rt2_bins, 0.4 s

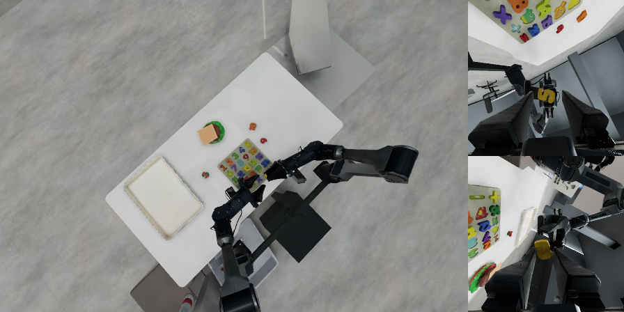R 198 -35 200, 23 96 -14, -35 22 91, 28. L 205 11 193, -3 -94 -35, 91 -17 38, 51. Camera 290 79 943, 9 -8 -99, -66 -75 0

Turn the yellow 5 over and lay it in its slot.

0 128 128 128 128 128 128 194 125 119 130 125 128 130 123
